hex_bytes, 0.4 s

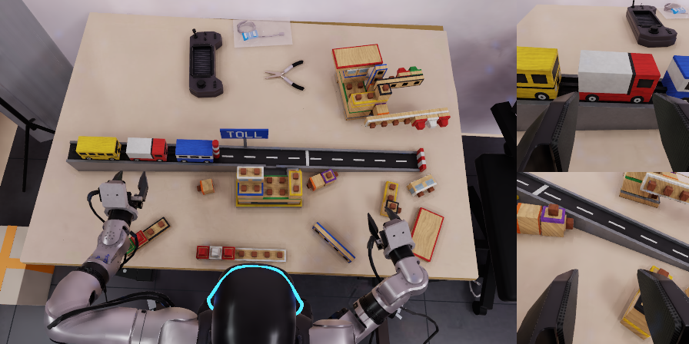R 289 892 218, -25 33 91, 93 -19 32, 40. L -298 841 299, 3 26 97, 100 0 -3, 51. Camera 985, 0 94 34, 100 0 0

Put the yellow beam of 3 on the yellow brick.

7655B27A2AB774B7D28398008008008008008005F7
